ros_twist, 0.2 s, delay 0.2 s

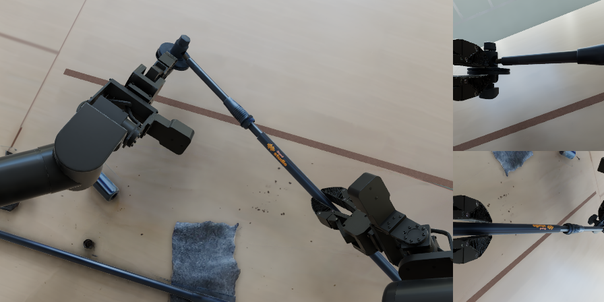R 411 -193 90, 39 54 -74, 82 -58 0, 20. L 620 167 116, 81 -12 -58, -49 41 -77, 10. Camera 178 -55 1007, 30 7 -95, 22 -98 0

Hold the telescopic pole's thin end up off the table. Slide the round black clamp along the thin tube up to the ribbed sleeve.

right_twist: {linear: {x: 0.000, y: 0.000, z: 0.000}, angular: {x: 0.00, y: 0.00, z: 0.00}}
right_gripper: {position: 0.000}
left_twist: {linear: {x: -0.059, y: -0.077, z: -0.005}, angular: {x: 0.00, y: -0.01, z: 0.01}}
left_gripper: {position: 0.000}
